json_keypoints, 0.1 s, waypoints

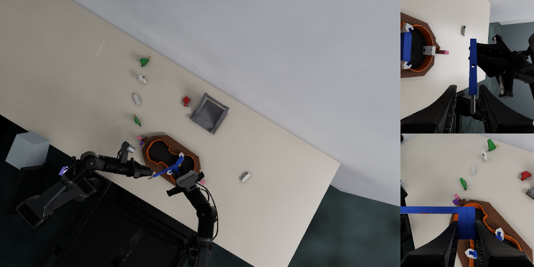R 287 -32 252, 27 79 -55, 80 -51 -33, 20. L 235 68 296, 25 -81 -53, 6 -53 84, 29. Camera 399 -84 1314, 7 5 -100, 50 -86 -1
{"right": {"points": [254.4, -126.6, 318.2, 271.5, -21.9, 258.7, 303.0, -42.0, 245.6]}, "left": {"points": [205.8, 165.1, 359.2, 236.8, 54.7, 316.2, 234.1, 80.7, 275.0]}}

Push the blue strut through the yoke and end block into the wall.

{"right": {"points": [242.9, -117.5, 316.3, 267.1, -17.3, 254.1, 283.0, -27.3, 247.4]}, "left": {"points": [205.9, 164.8, 359.5, 237.1, 54.8, 316.0, 234.7, 80.3, 275.8]}}
